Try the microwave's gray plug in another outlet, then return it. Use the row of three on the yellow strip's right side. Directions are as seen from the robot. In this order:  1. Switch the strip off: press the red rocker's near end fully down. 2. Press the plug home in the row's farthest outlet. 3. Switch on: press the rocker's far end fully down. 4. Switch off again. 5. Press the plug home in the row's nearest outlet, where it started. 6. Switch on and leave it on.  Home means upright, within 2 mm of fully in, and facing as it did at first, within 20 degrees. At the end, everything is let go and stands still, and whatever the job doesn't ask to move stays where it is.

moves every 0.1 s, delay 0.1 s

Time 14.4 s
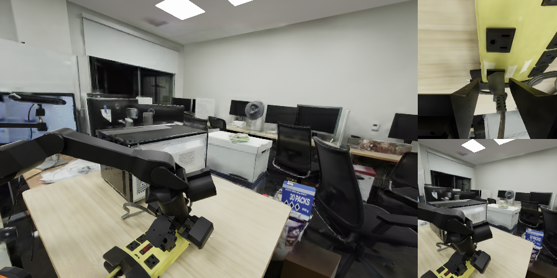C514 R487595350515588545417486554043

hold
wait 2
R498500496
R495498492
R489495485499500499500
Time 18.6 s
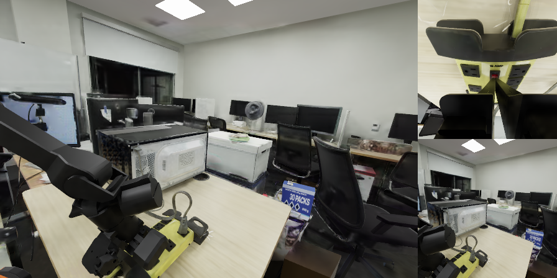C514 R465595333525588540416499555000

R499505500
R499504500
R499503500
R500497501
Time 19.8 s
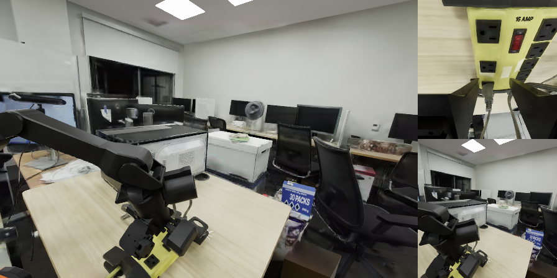C514 R479591341516589543416489554045

R509503508
R503502505
R501501501
hold
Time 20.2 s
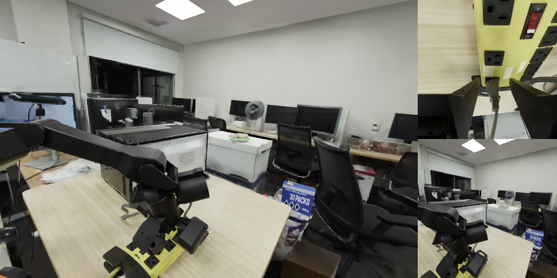C514 R483592343514589544417487554045

hold
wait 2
R504502507
R508505513
R509506516
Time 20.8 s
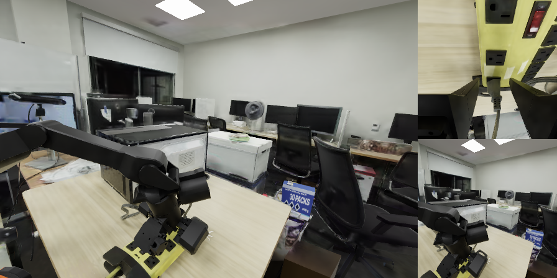C514 R484593344514589544417487554045

R508506514501500500500
R508502510
R507502506
R504500503500500500460
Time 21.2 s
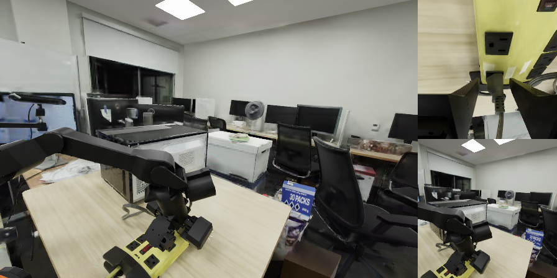C514 R487595349514589544417487554045

R502500501500500500460
R500501501500500500470
R501500501500500500482
R500501500500500500483
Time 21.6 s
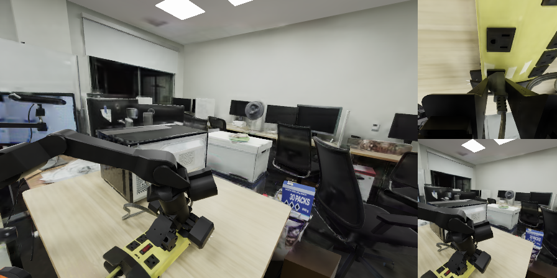C514 R487595350514589544417486554019

R501499500500500500483
R501496500500500499490
R503490502501500498490
R503487501
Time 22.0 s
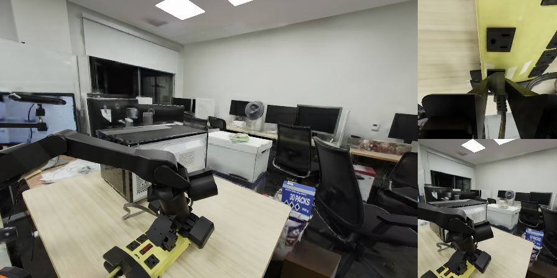C514 R487595350514589544417486554019

R504483501502500497490
R504481501502500496490
R504480500502500497490
R504478501502500497490
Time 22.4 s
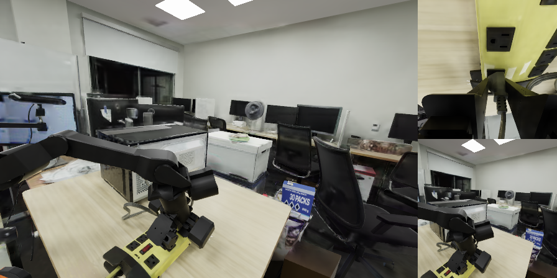C514 R487595350513589543417486554019

R504476500502500497490
R504476499501500497490
R503476499501500497490
R498483496
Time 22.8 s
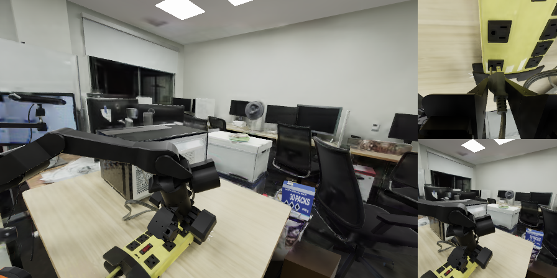C514 R489587350516588545417488554019

R491502489501500503490
R485505478
R481501470
R477505465499500500490
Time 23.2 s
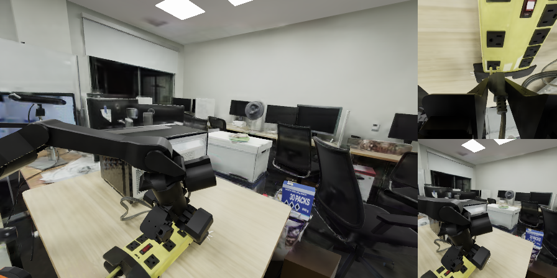C514 R485586344515588546417486554019

R475507462
R477507465498500501490
R480506469
R486505481
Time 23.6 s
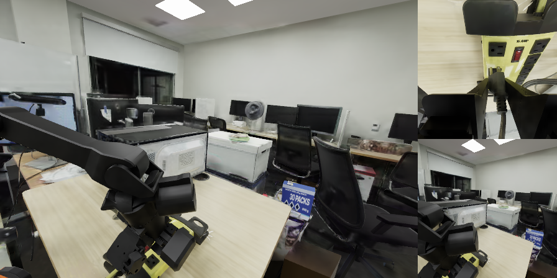C514 R476588330515588545417486554019

R491504488499499500490
R496501495
hold
hold
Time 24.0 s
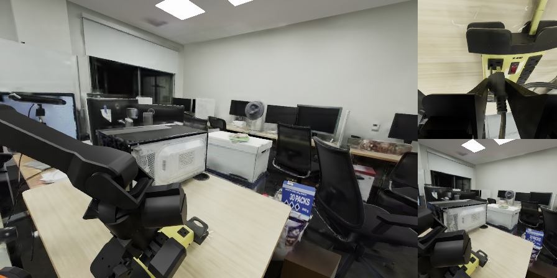C514 R473589326514589544417487554019

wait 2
R499503500
R498506501
R498509501
R499508500
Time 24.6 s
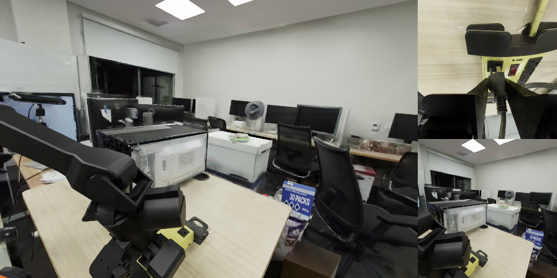C514 R472590326514589544417487554019

R500508500
R499508501
R498510499500501501490
R497510499499500502490
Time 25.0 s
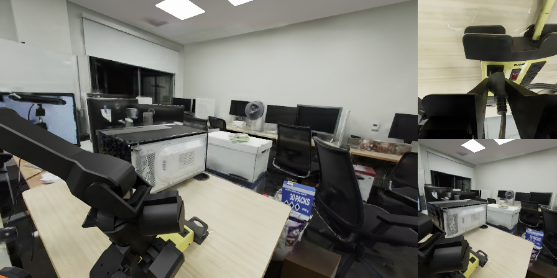C514 R472593326514589544416487553019

R497510499
R496511498499500502490
R495514498498500503490
R494516498498500504490
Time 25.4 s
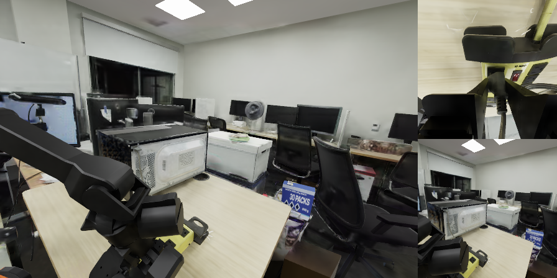C514 R472594326515588545417487554019

R493517498498500504490
R492520498498500505490
R492521497498500505490
R492521497498499505490
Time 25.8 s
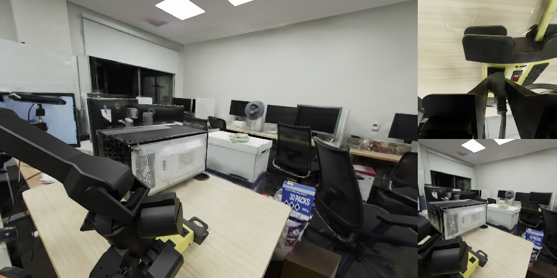C514 R472594326516588544416488554018

R491520497498499505490
R491522496497500505490
R500500500500500500490
R500500500500500500490
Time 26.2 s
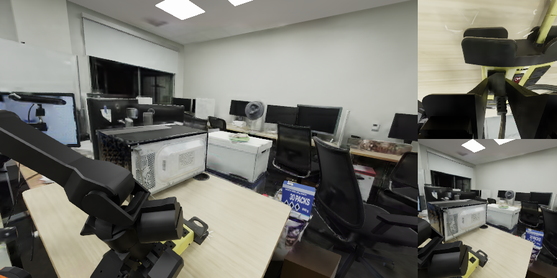C514 R472595326516588545416488553018

R500501498
R497506499
R498505498
R497505498
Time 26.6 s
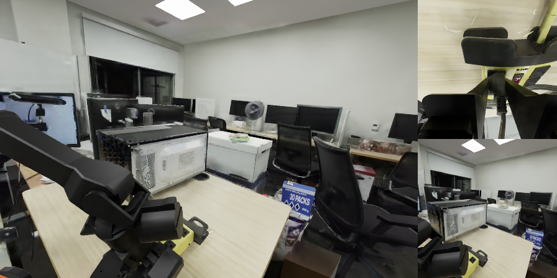C514 R472596326515588545416487553018

R498504498
R497504498
R498503499
R498502499
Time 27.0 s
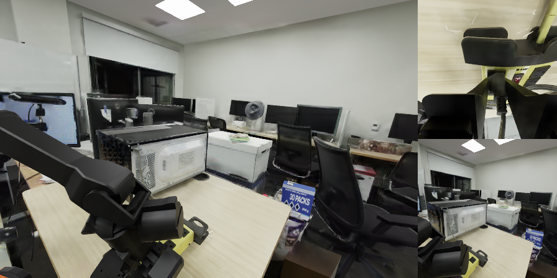C514 R472595326515588545416487553018

R498503498
R499504499
R498504499
R500502499500501501490
R502499500500501500490
R502499501
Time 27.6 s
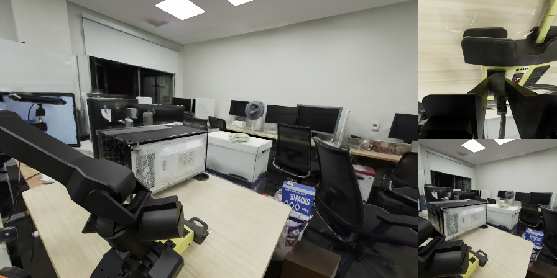C514 R472595326514589544416487553018

R501499500
R501499500500500500524
R500500500500500500524
R500500499500500500522
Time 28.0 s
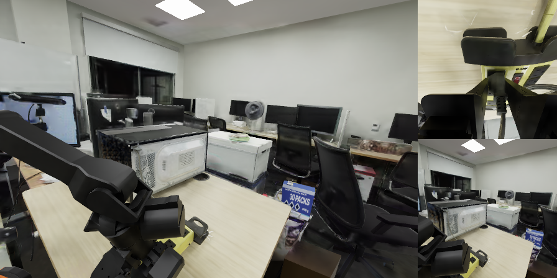C514 R472595326514589543417487554030

hold
hold
hold
hold
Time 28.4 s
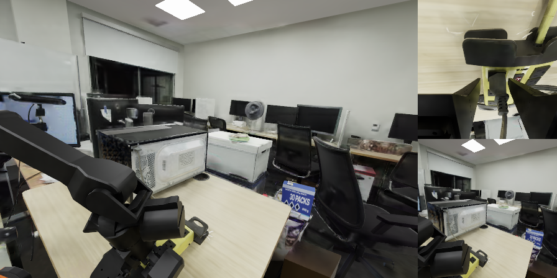C514 R472595325514589543417487554041

hold
R498499497
R496497492
R492496486500504498500
R488493483500507497500
R483494493501512495460
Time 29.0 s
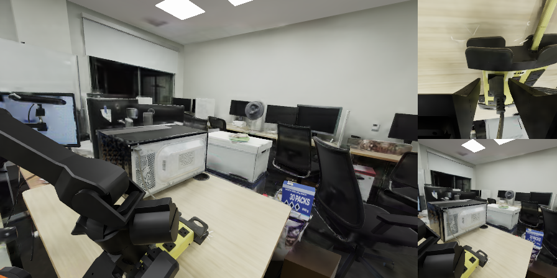C514 R470594322517589543418488556041

R478495506501515493460
R481499518501518492474
R489500522501519491500
R501500526501516493500
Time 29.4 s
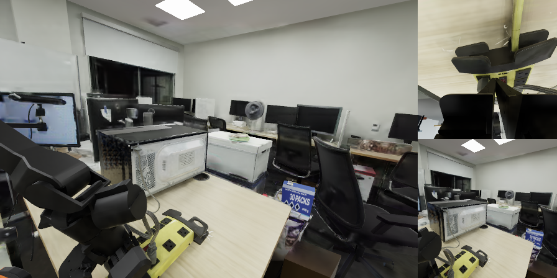C514 R462592325534586538431495572000

R510500527501513494500
R512500522501507497500
R509503515
R505503507
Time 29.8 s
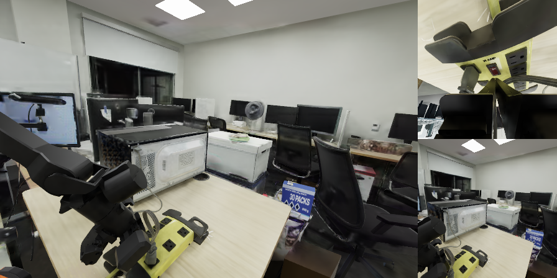C514 R465592335545583532443499582000

R501502502
hold
hold
hold
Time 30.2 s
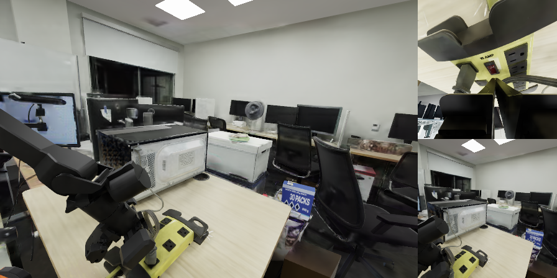C514 R466593336545583533442499582000

hold
R500504499
R500507499
R499508499
R499506500
R500505500
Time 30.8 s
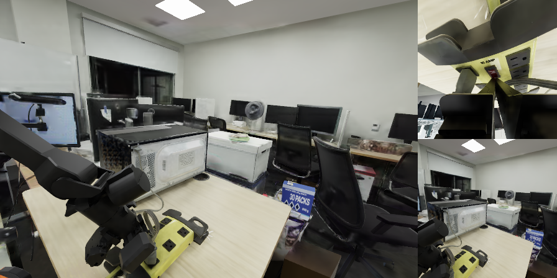C514 R466595336545583533442499582000

R499506500
R499505499
R499504499
R499504500
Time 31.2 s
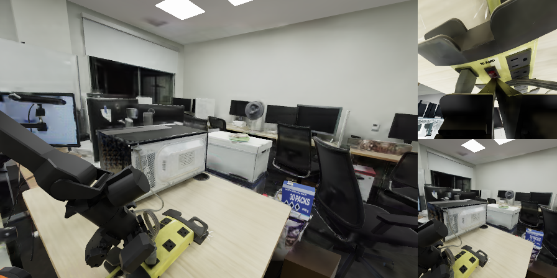C514 R466595336546582533442499582000

R499504500
R499504500
R499503499
R499504499
R499504499
R499503499
R499503500
R499504499
R499504499
R499503500
R498498499
R497493499
R490481492
R484471484
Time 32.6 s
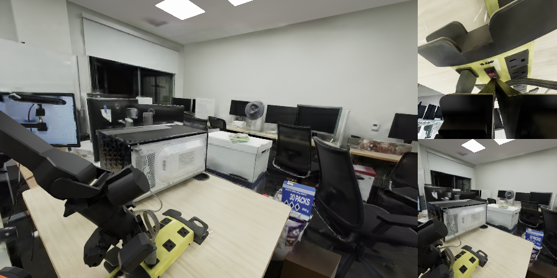C514 R465594335545583532443499582000

R480462479500500499540
R477460480500499500540
R480462482500499500540
R484467484500500500530
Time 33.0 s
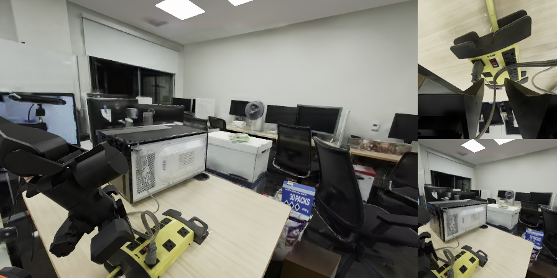C514 R457579327545583532443499582039

R490478489500500500513
R494486493500500500506
R497495498
R499497500
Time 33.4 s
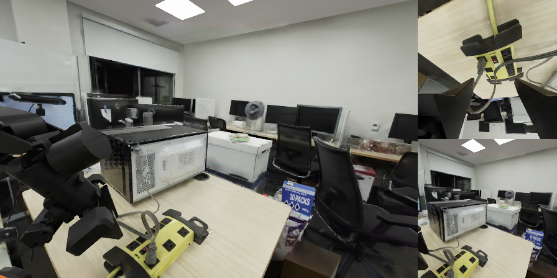C514 R454571323545583532443499582060

hold
hold
hold
hold
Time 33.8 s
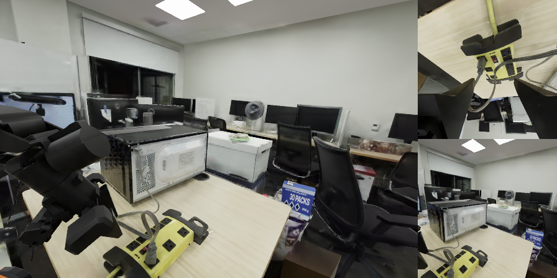C514 R453571323545583532443499582060

hold
hold
hold
hold
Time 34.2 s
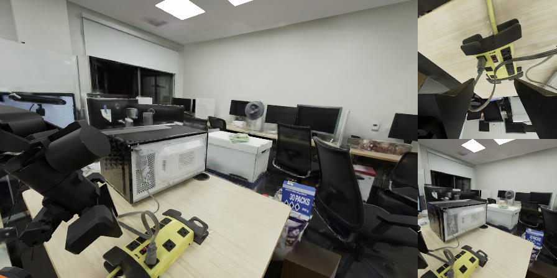C514 R453570323545583532443499582060

hold
hold
hold
hold
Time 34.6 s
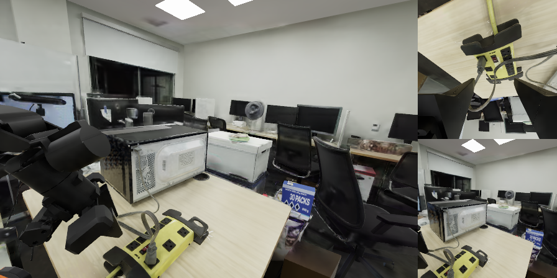C514 R453570323545583532443499582060

done
